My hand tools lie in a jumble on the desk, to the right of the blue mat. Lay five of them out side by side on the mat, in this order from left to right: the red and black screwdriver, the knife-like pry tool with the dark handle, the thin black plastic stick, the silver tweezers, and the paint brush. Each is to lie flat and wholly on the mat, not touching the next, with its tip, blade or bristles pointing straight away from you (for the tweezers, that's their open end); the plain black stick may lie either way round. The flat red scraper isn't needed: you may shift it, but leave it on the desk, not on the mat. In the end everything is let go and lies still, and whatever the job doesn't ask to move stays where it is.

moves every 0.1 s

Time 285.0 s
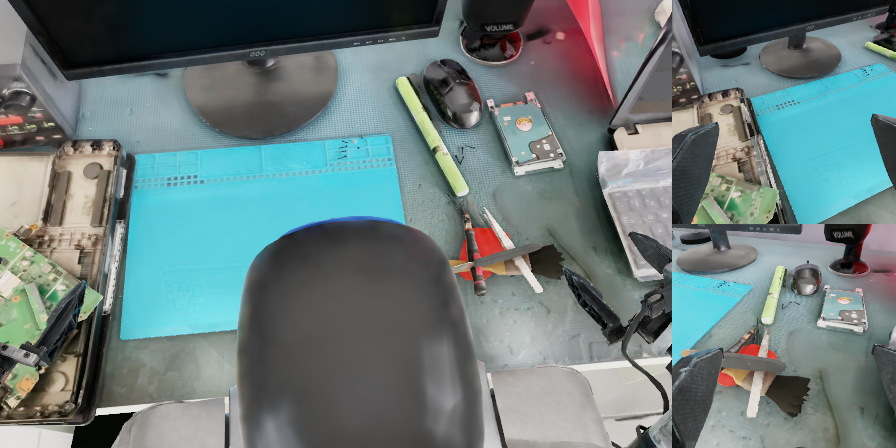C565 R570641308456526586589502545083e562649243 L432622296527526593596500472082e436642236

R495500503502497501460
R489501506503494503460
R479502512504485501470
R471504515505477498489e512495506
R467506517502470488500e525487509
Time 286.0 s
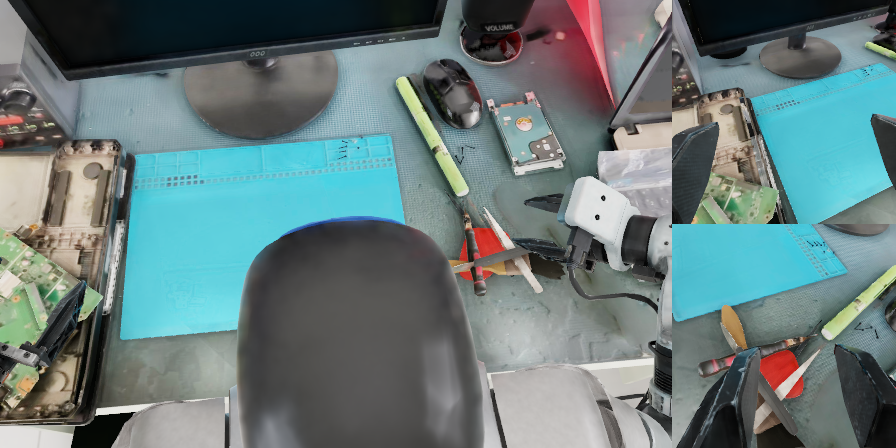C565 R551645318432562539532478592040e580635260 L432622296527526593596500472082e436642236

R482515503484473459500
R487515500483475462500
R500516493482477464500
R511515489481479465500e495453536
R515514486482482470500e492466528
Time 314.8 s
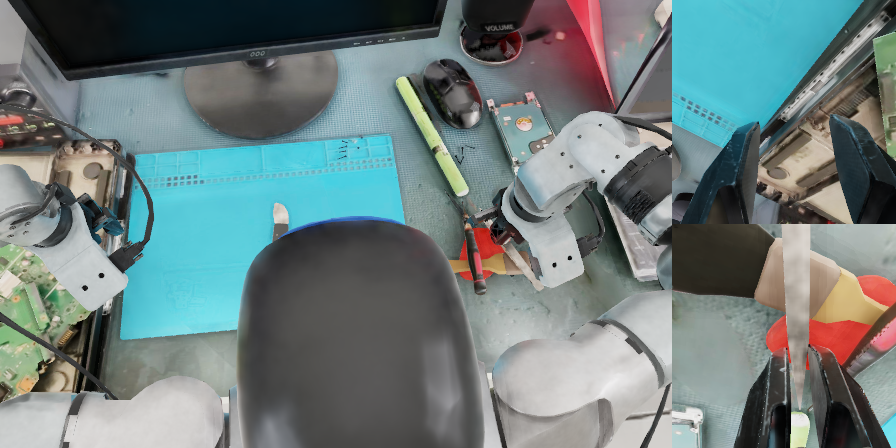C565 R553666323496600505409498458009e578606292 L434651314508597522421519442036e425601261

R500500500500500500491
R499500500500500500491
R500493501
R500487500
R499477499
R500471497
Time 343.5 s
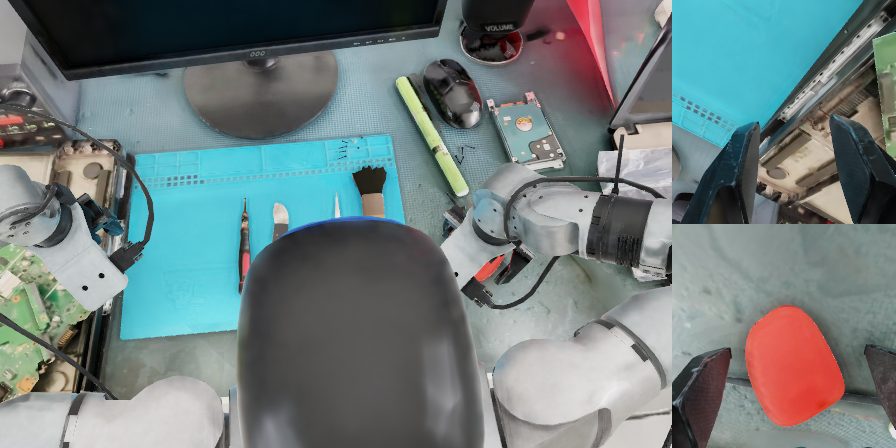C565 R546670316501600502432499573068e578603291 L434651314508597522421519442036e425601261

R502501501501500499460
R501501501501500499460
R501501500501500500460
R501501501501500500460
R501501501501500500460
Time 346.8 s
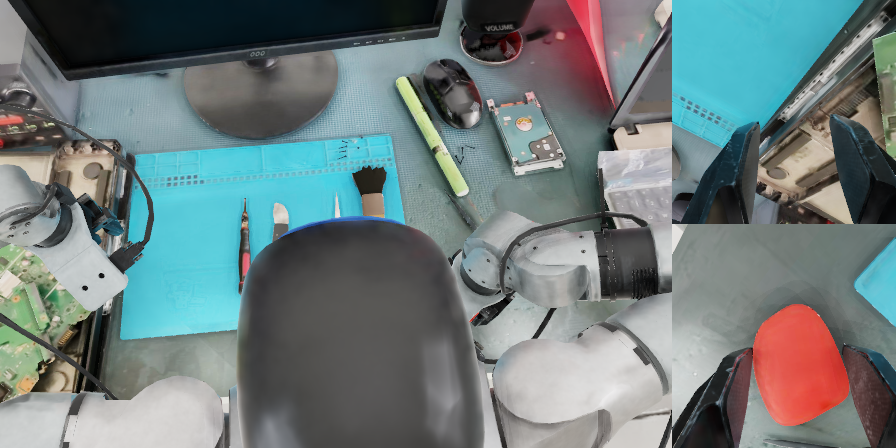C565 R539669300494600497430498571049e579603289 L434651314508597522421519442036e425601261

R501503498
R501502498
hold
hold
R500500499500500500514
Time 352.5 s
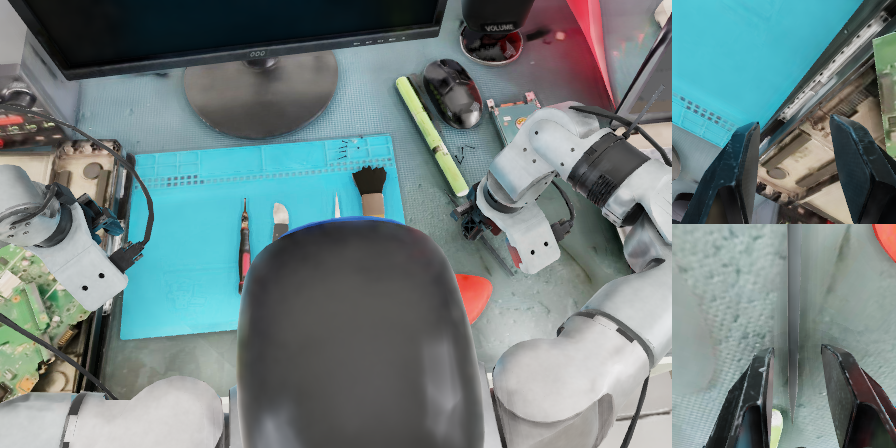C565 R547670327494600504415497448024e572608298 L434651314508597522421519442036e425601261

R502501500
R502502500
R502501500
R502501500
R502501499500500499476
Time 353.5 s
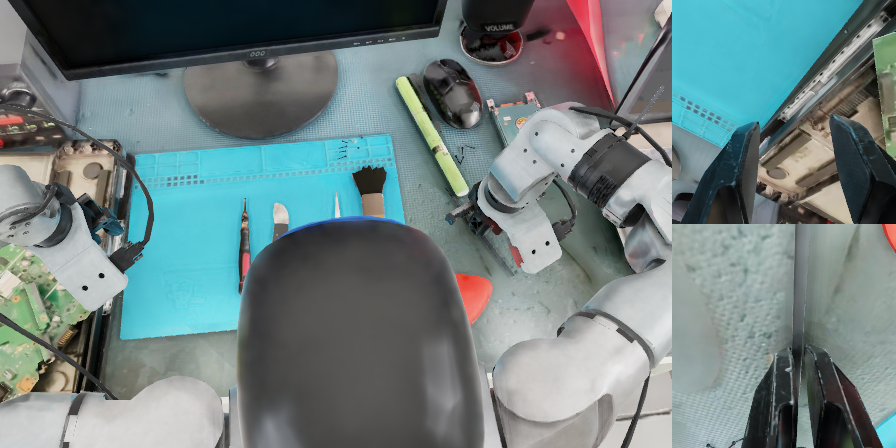C565 R547670328495600505415499448005e573608298 L434651314508597522421519442036e425601261

R499495499
R499488499
R500477499
R501467502
R501469501
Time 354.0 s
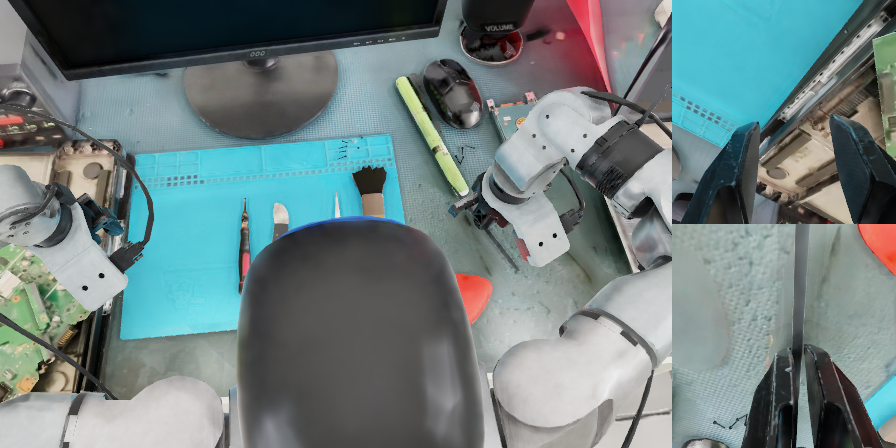C565 R547663328496600504415498447005e572604298 L434651314508597522421519442036e425601261

R500475500
R500486500
R500493501e500490498
R501497501e500493498
R501497502
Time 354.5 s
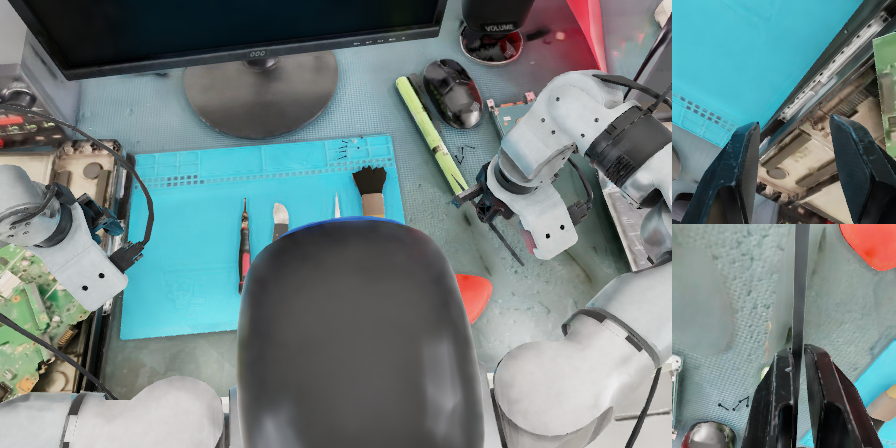C565 R547658327495600503415497448005e572600298 L434651314508597522421519442036e425601261

R502499502
R501498503
R500497504
R500497503
R500498502
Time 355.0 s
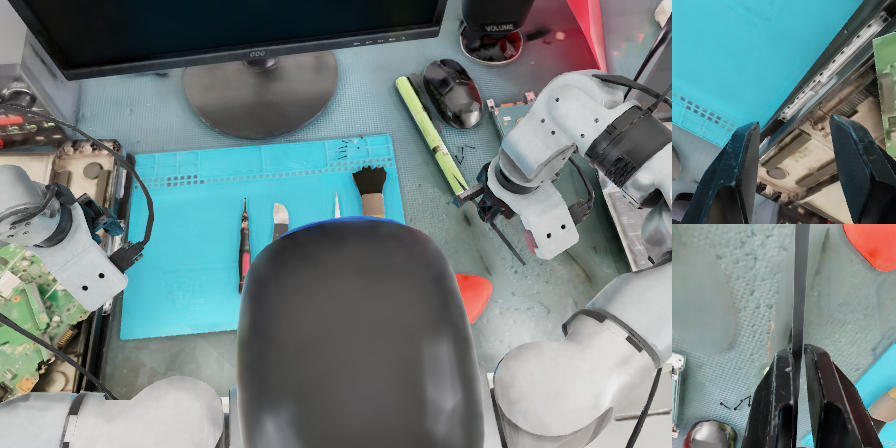C565 R547658327496600504415498448005e572600298 L434651314508597522421519442036e425601261

hold
hold
R494495500
R489491500500501500495
R472488497498506501495
R459489494497511501495
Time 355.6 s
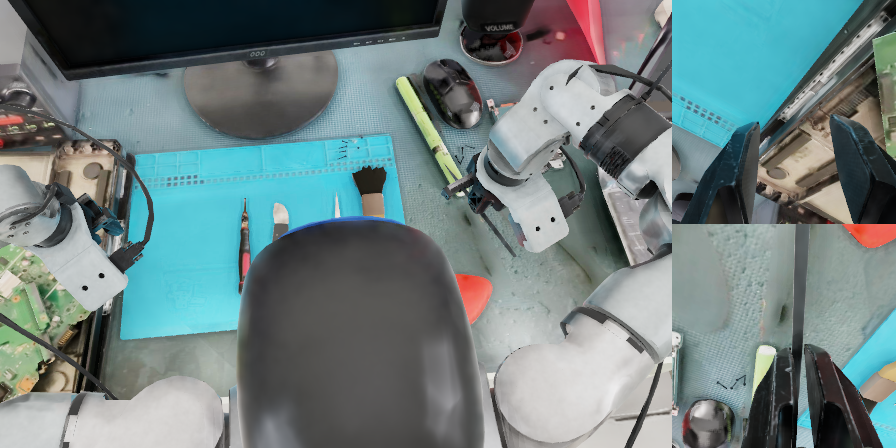C565 R544654329496600507415500448005e570597298 L434651314508597522421519442036e425601261

R443493492496516501495
R437498490494519501495
R430504491494521501495
R428507493494523500495
R430514495496523500495
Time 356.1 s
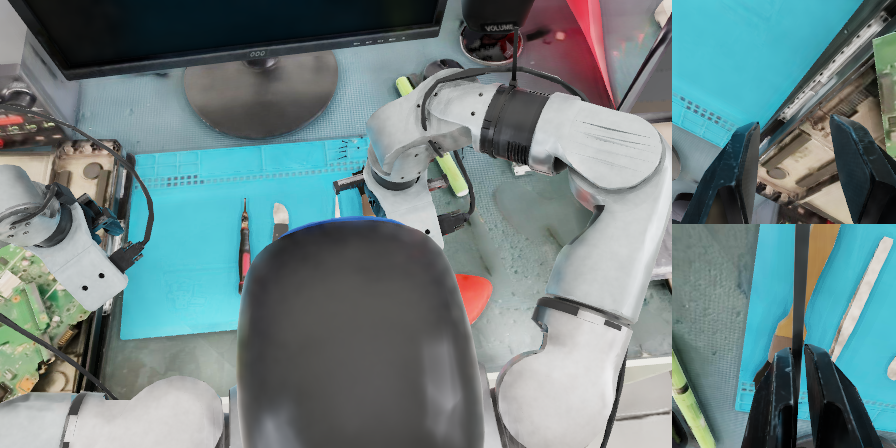C565 R512654325497600503405498470005e552594307 L434651314508597522421519442036e425601261

R434519498497524500495e449522517
R450527501498520500495e460529511
R460533502498516502495
R479527504500510501495
R491523505501505501495
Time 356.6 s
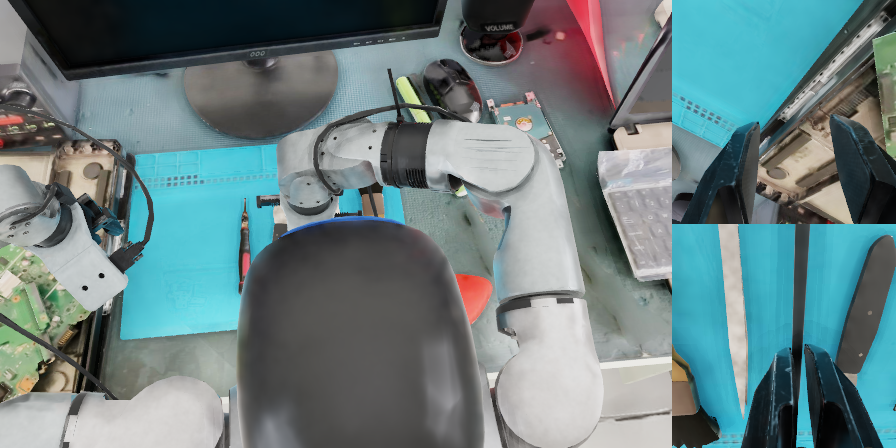C565 R493666323497600500400497492005e535604311 L434651314508597522421519442036e425601261

R500513504
R501507501
R500502500
hold
hold
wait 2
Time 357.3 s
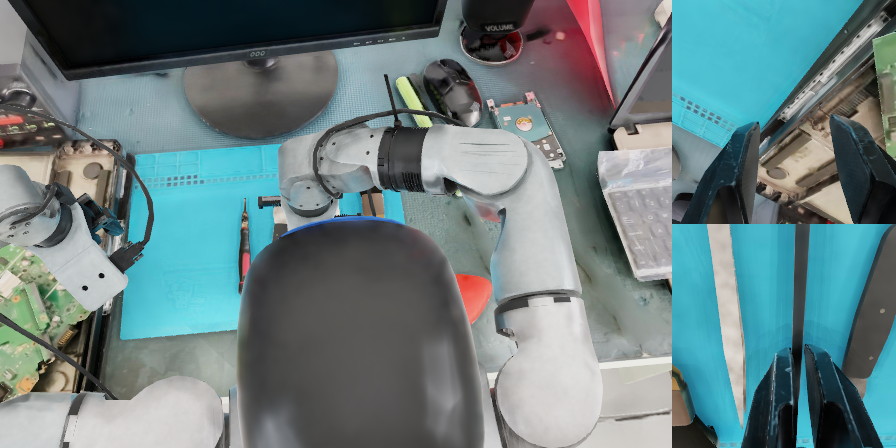C565 R493668324497600501400497493005e535605311 L434651314508597522421519442036e425601261

R501501499500500499515
R501501500500500499515
R500500500500500500512
hold
hold
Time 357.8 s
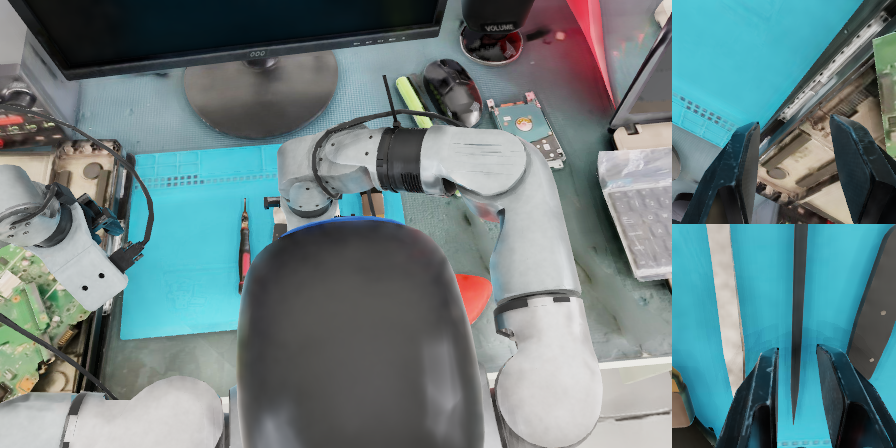C565 R493668324497600501400497493019e534605311 L434651314508597522421519442036e425601261

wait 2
R501493500
R501486500
R504473500
R505463498
R514462498
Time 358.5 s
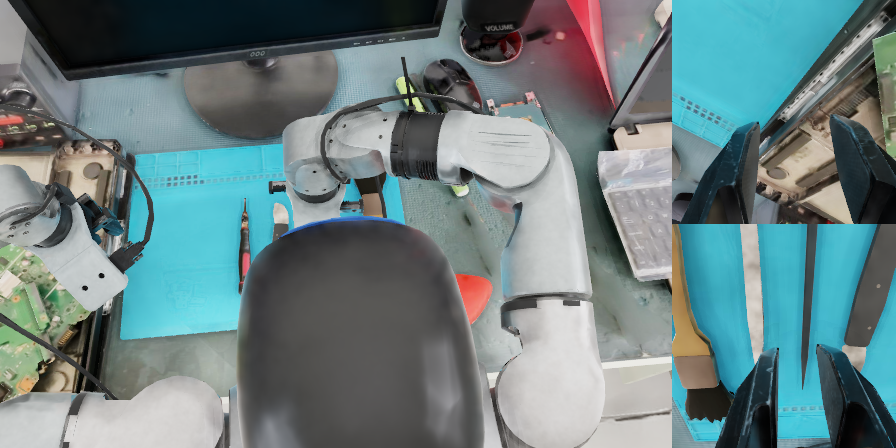C565 R495661325498600503400498494019e537601311 L434651314508597522421519442036e425601261

R520465497
R521476497
R517485496
R508493496
R502496497
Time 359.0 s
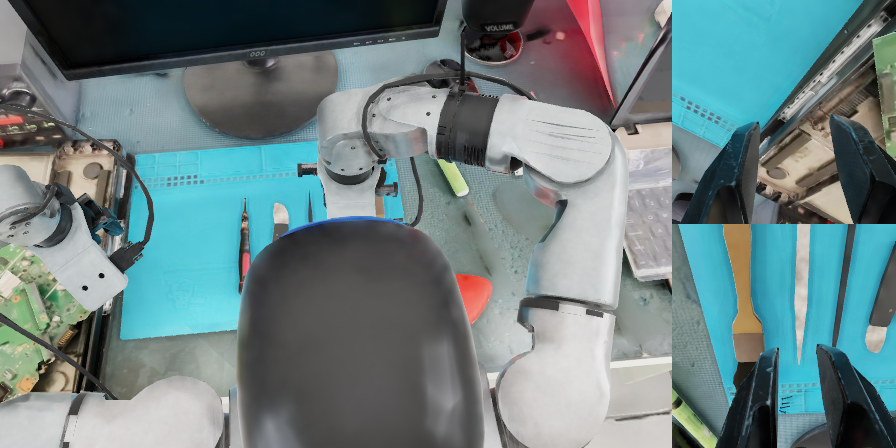C565 R504652325498600502400498494019e546595310 L434651314508597522421519442036e425601261

R498497498
R498497499
R498497499
R498497499
R498498500
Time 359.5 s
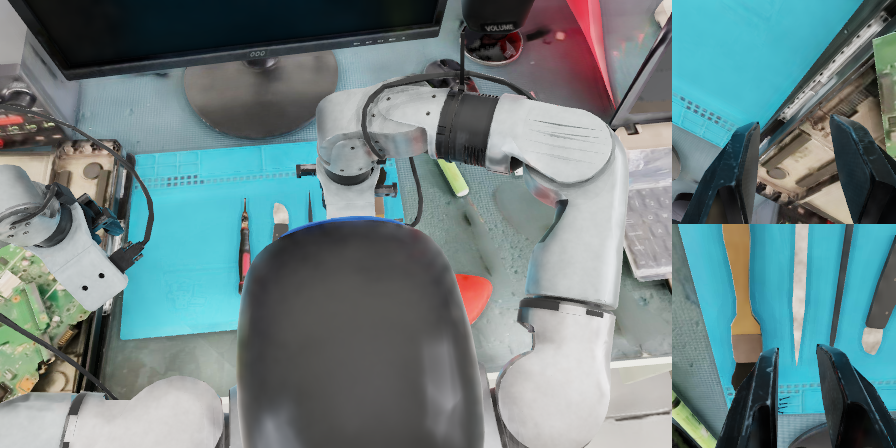C565 R503651325497600502400498493019e546595310 L434651314508597522421519442036e425601261

hold
hold
hold
hold
hold
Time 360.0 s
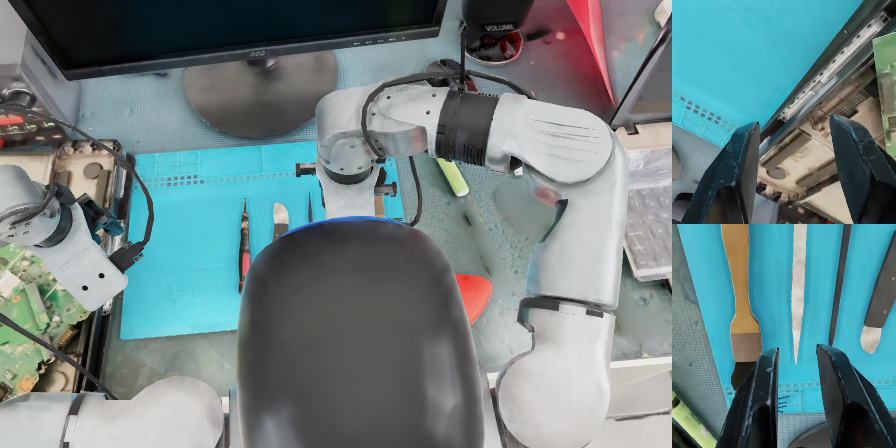C565 R503651325497600501400497493019e546595310 L434651314508597522421519442036e425601261

hold
hold
hold
hold
hold
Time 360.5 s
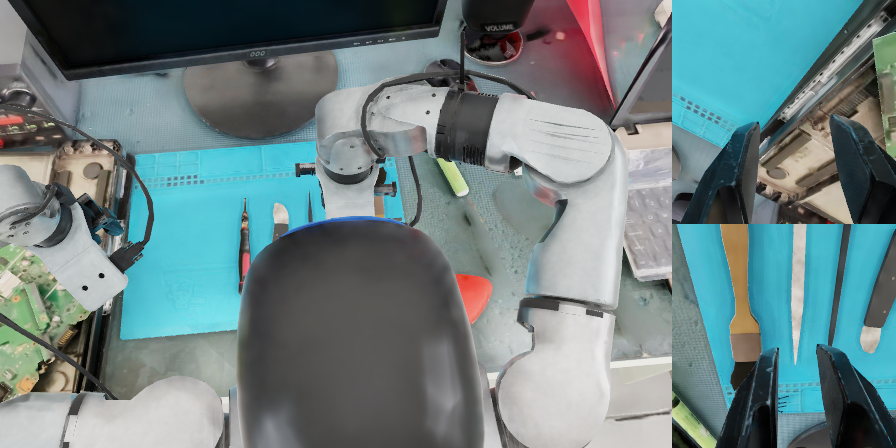C565 R503651325497600502400497493019e546595310 L434651314508597522421519442036e425601261

hold
hold
hold
hold
hold
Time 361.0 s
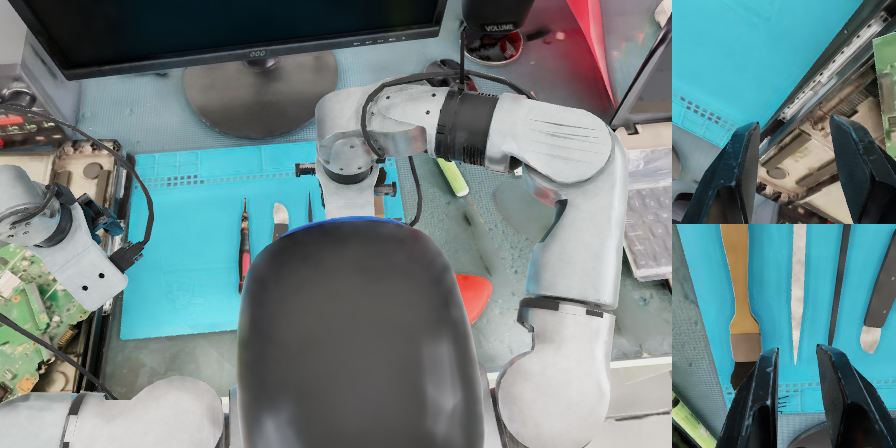C565 R503651325497600501400497493019e546595310 L434651314508597522421519442036e425601261

done
